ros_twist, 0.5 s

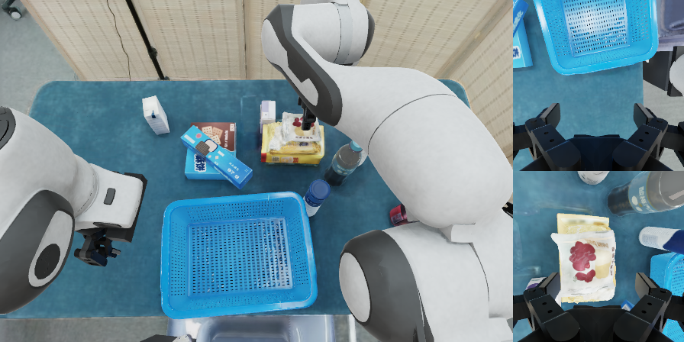R 660 -82 183, -29 -2 -96, -95 -10 29, 85. L 325 250 298, -4 1 -100, -100 1 4, 85. Camera 239 3 854, 36 3 -93, 9 -100 1

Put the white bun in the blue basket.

right_twist: {linear: {x: 0.006, y: 0.002, z: -0.010}, angular: {x: 0.00, y: 0.01, z: 0.01}}
right_gripper: {position: 0.085}
left_twist: {linear: {x: 0.000, y: 0.000, z: 0.000}, angular: {x: 0.00, y: 0.00, z: 0.00}}
left_gripper: {position: 0.085}
